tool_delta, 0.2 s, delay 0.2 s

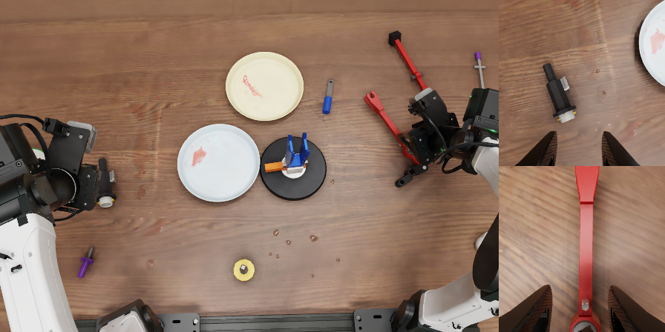R 330 846 361, -33 81 48, 84 1 55, 38. L -292 706 226, 6 88 48, 98 4 -20, 30. Camera 917, -1 95 32, 100 1 0

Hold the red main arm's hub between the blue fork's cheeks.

R492504533499501500501 L500500500500500500501
